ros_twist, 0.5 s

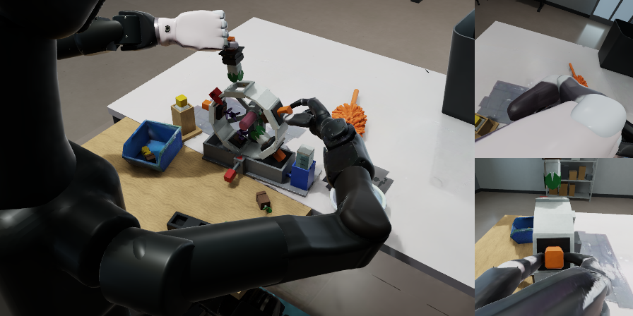R 577 -63 199, -5 97 -22, 100 5 1, 19, tips -14 92 166, -12 129 173, -20 99 121, -39 101 117, -57 106 111. L 561 76 336, 83 -8 -56, 7 -97 23, 18, tips 8 102 163, 7 144 175, 24 114 117, 31 107 108, 55 106 110. Camera -214 -485 834, 62 44 -65, 57 -82 -2

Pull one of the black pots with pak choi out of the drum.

right_twist: {linear: {x: 0.000, y: 0.000, z: 0.000}, angular: {x: 0.00, y: 0.00, z: 0.00}}
right_gripper: {position: 0.000}
right_thumb: {thumb_x: 0.000, thumb_y: 0.000, thumb_z: 0.000}
right_index: {index_x: 0.000, index_y: 0.000, index_z: 0.000}
right_middle: {middle_x: 0.000, middle_y: 0.000, middle_z: 0.000}
right_ring: {ring_x: 0.000, ring_y: 0.000, ring_z: 0.000}
right_little: {little_x: 0.000, little_y: 0.000, little_z: 0.000}
left_twist: {linear: {x: -0.001, y: 0.000, z: -0.002}, angular: {x: 0.00, y: 0.00, z: 0.00}}
left_gripper: {position: 0.000}
left_thumb: {thumb_x: 0.000, thumb_y: 0.000, thumb_z: 0.000}
left_index: {index_x: 0.000, index_y: 0.000, index_z: 0.000}
left_middle: {middle_x: 0.000, middle_y: 0.000, middle_z: 0.000}
left_ring: {ring_x: 0.000, ring_y: 0.000, ring_z: 0.000}
left_little: {little_x: 0.000, little_y: 0.000, little_z: 0.000}
